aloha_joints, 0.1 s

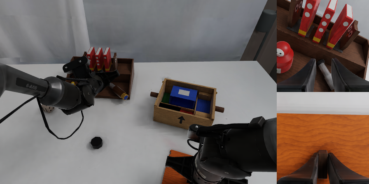R joints 29 98 -36 -27 31 86, 215 -151 18, 23 -9 -97, -32 -95 1, 12. L joints -18 127 -69 -39 -33 0, 533 130 83, 91 -5 -41, 12 -92 38, 22. Camera 16 -10 485, 74 1 -67, 1 -100 -1
[-0.314, 2.213, -1.197, -0.683, -0.568, 0.002, 0.22, 0.506, 1.718, -0.636, -0.464, 0.540, 1.503, 0.12]

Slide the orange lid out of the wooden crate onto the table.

[-0.314, 2.293, -1.220, -0.540, -0.862, 0.111, 0.22, 0.502, 1.726, -0.639, -0.450, 0.544, 1.487, 0.00]
